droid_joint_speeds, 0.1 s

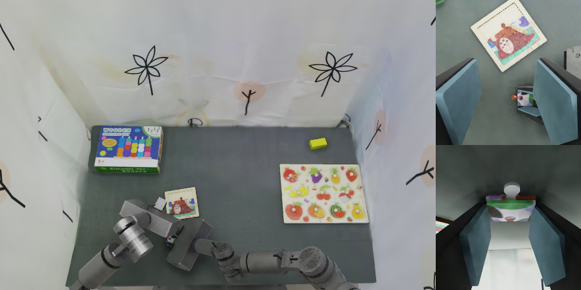R joints 140 -113 -38 41 26 -17 64, 345 152 20, 31 60 -74, -89 46 0, 30. L joints -98 -97 146 -112 9 100 -27, 395 168 130, 38 -19 -90, -45 -90 0, 40. Camera 19 -17 1295, 47 1 -88, -1 -100 -2

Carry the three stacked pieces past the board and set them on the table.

[-0.04, 0.01, 0.03, 0.00, -0.15, -0.01, 0.01, 0.70, 0.00, 0.00, 0.00, 0.00, 0.00, 0.00, 0.00, 0.52]
